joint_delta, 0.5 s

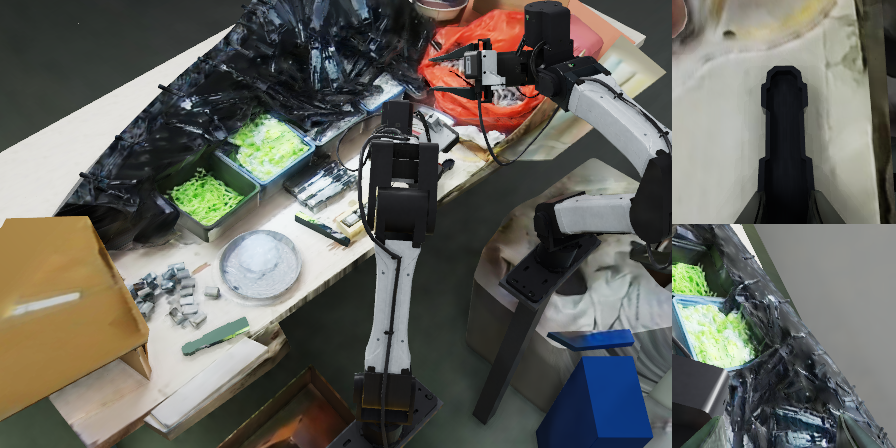R joints -21 50 45 -17 -57 -70, 287 -188 294, 77 60 -21, 52 -40 75, 44. L joints -49 128 85 -15 28 35, 285 -218 23, -4 -67 -74, -100 5 1, 18. Camera -243 588 1083, 43 -44 -79, -70 -71 1

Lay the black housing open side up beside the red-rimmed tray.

L499506489510497494488
